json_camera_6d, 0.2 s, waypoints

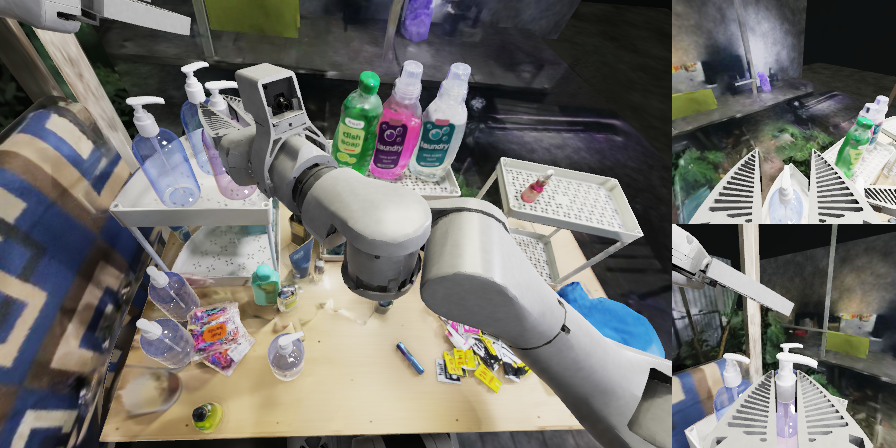R -172 -168 438, -63 -54 56, 78 -46 43, 26. L -231 -274 396, 44 -32 84, 83 49 -24, 64. Camera 753, 10 -57 -82
{"right": {"position": [-0.172, -0.168, 0.438], "rotation": [-0.027, -0.702, -0.712, 0.778, -0.462, 0.427], "gripper": 0.026}, "left": {"position": [-0.231, -0.274, 0.396], "rotation": [0.337, -0.808, -0.483, 0.834, 0.494, -0.244], "gripper": 0.064}}

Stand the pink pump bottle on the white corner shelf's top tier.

{"right": {"position": [-0.176, -0.161, 0.447], "rotation": [-0.030, -0.699, -0.715, 0.776, -0.467, 0.424], "gripper": 0.000}, "left": {"position": [-0.230, -0.274, 0.396], "rotation": [0.337, -0.808, -0.483, 0.835, 0.494, -0.243], "gripper": 0.066}}
